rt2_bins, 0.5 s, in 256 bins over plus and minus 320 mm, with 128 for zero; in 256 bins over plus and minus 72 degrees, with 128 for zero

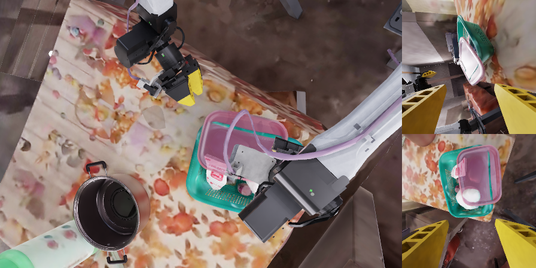R -405 -107 16, -31 27 -91, 94 25 -25, 78. L -381 158 -92, -49 -80 -34, 19 29 -94, 80. Camera -211 -134 696, -28 27 -92, 47 -80 -38

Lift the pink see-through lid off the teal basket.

0 128 128 128 128 128 128 46 128 128 128 128 128 128 40
